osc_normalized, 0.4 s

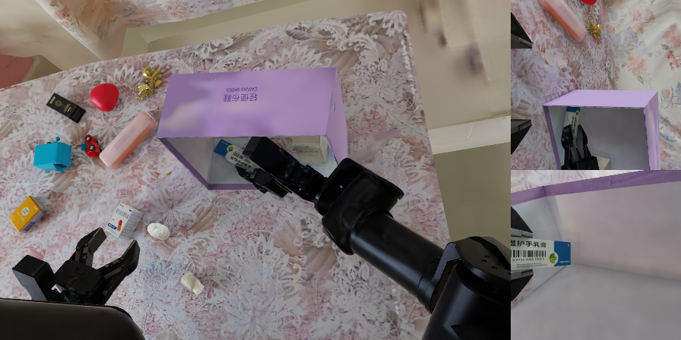R 447 86 29, 41 79 -46, 89 -46 -1, 32. L 253 270 170, 85 -23 -47, -26 -96 0, 70. Camera 155 -198 890, 29 28 -91, 8 -96 -27

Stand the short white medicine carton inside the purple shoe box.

[-0.002, -0.005, -0.001, 0.007, -0.010, -0.008, 0.12, 0.000, 0.000, 0.000, 0.000, 0.000, 0.000, -0.31]
